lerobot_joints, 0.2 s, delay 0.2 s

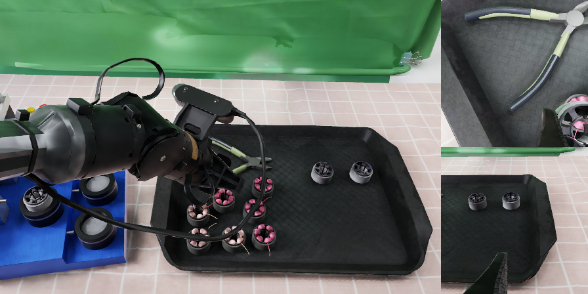R joints 0 -3 2 4 22 -3, 174 -293 138, 95 2 -31, 3 -100 0, 100. L joints -38 103 -65 12 23 -17, 366 36 94, 49 -28 -83, -50 -87 0, 35. Camera 17 28 521, 68 -2 -73, 0 -100 2
{"right_j1.pos": -0.4, "right_j2.pos": -2.6, "right_j3.pos": 2.5, "right_j4.pos": 3.7, "right_j5.pos": 22.2, "right_j6.pos": -2.9, "right_grip.pos": 100, "left_j1.pos": -38.0, "left_j2.pos": 102.6, "left_j3.pos": -65.1, "left_j4.pos": 11.7, "left_j5.pos": 22.7, "left_j6.pos": -17.4, "left_grip.pos": 35}

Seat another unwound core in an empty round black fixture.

{"right_j1.pos": -0.4, "right_j2.pos": -2.6, "right_j3.pos": 2.5, "right_j4.pos": 3.7, "right_j5.pos": 22.2, "right_j6.pos": -2.9, "right_grip.pos": 100, "left_j1.pos": -20.0, "left_j2.pos": 90.8, "left_j3.pos": -50.8, "left_j4.pos": 4.0, "left_j5.pos": 18.2, "left_j6.pos": -6.3, "left_grip.pos": 25}
